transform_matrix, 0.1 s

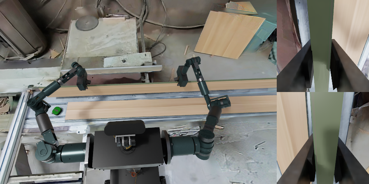R 553 -430 179, -1 3 -100, 100 0 -1, 15. L 551 351 213, -1 3 -100, -100 0 1, 15. Camera -120 -41 1328, 47 -3 -88, -6 -100 0
right matrix: -0.003 1.000 -0.012 0.553 1.000 0.003 0.029 -0.430 0.029 -0.012 -1.000 0.179; gripper: 0.015
left matrix: 0.002 -1.000 -0.011 0.551 -0.999 -0.003 0.033 0.351 -0.033 0.011 -0.999 0.213; gripper: 0.015

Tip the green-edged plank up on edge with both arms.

right matrix: 0.003 1.000 -0.012 0.553 1.000 -0.003 0.030 -0.417 0.030 -0.012 -0.999 0.178; gripper: 0.000
left matrix: 0.001 -1.000 -0.009 0.552 -0.999 -0.001 0.037 0.363 -0.037 0.009 -0.999 0.209; gripper: 0.000
